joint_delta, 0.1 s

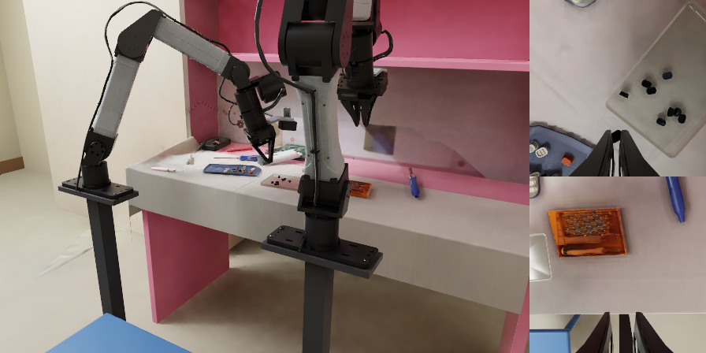R joints 6 69 71 -73 2 5, 247 -290 197, 32 -1 -95, 0 -100 1, 18. L joints -48 113 83 -41 1 -3, 297 -24 60, 22 -26 -94, -71 -70 3, 8. Camera -660 -584 373, 81 49 -31, 51 -86 0

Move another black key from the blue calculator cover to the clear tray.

R500500500500500500499 L464528487573484374492
